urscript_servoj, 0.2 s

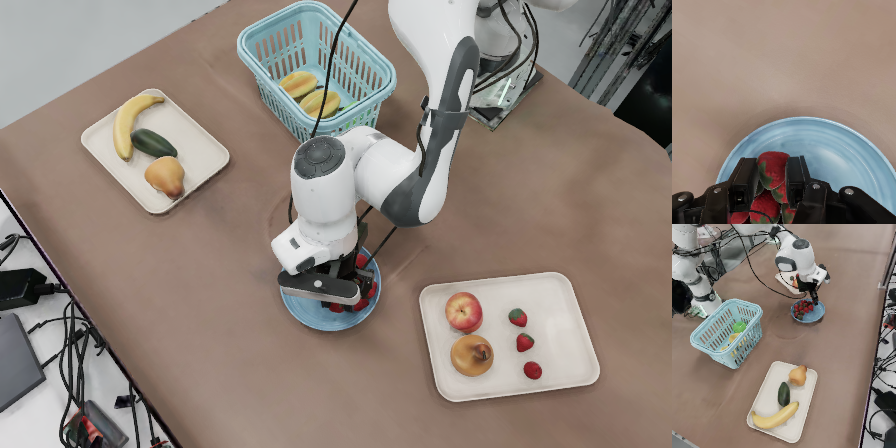R joints 10 29 4 -111 15 148 -33, 636 191 67, 11 22 -97, 58 -81 -11, 23. Camera 839 410 966, -31 -34 -89, -74 67 0
servoj([0.1798, 0.5071, 0.0700, -1.9415, 0.2632, 2.5860, -0.5728])
rq_move(163)

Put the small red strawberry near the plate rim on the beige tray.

servoj([0.1882, 0.4854, 0.0724, -1.9643, 0.2569, 2.5897, -0.5610])
rq_move(253)
